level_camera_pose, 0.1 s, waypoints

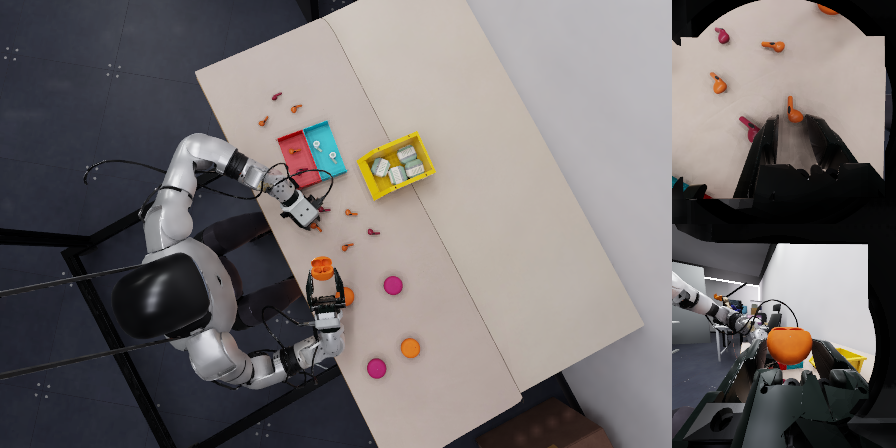R -28 903 -34, -12 -26 96, 99 -3 11, 49. L -60 1067 92, 49 71 -51, -72 0 -69, 31. Camera 1077, 0 100 8, 100 0 0
R493726242488474596599497511049 L485767273549571449428500431031

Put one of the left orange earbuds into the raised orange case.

R493726242488474596599497511006 L485767273548571449428499431013
